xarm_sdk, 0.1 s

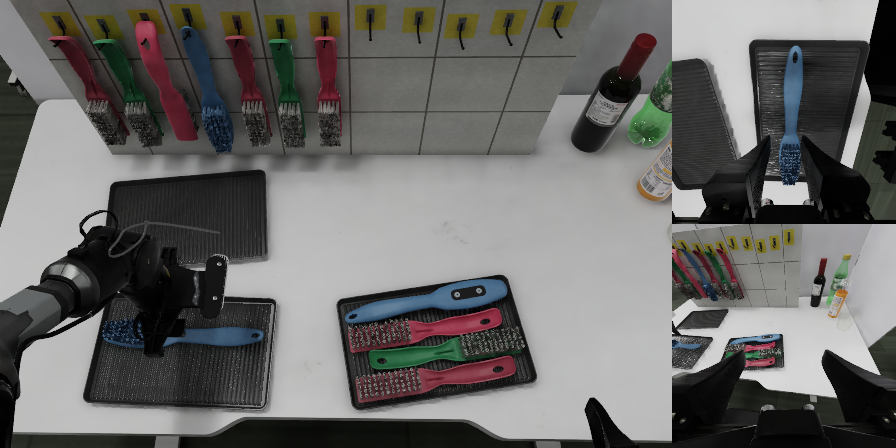R 102 -283 259, 86 16 -48, 13 -99 -10, 99. L 245 254 73, 1 -1 -100, -100 1 -1, 38. Camera -6 -2 853, 46 4 -89, 3 -100 -3
right.set_servo_cartesian([102.1, -283.4, 258.5, -168.0, -60.9, -3.0])
right.set_gripper_position(850)
left.set_servo_cartesian([245.3, 253.9, 73.0, -179.3, -0.4, -90.4])
left.set_gripper_position(324)

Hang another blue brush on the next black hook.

right.set_servo_cartesian([102.2, -283.5, 258.6, -168.2, -60.9, -2.9])
left.set_servo_cartesian([236.8, 255.9, 58.4, -181.1, 0.2, -90.8])
left.set_gripper_position(327)
